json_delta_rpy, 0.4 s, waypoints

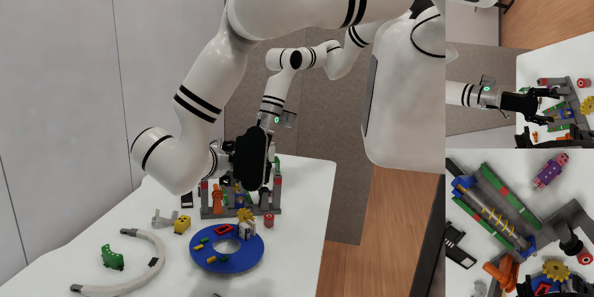R 329 -24 101, 16 40 -90, -96 27 -5, 61. L 323 111 210, 0 -91 -41, -5 41 -91, 61. Camera 117 763 515, 32 -88 -37, -94 -34 0

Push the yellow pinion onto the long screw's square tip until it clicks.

{"right": {"position": {"x": -17.8, "y": 29.5, "z": -34.2}, "rotation": {"roll": 4.9, "pitch": 1.8, "yaw": -2.8}, "grip": 1.00}, "left": {"grip": 1.00}}
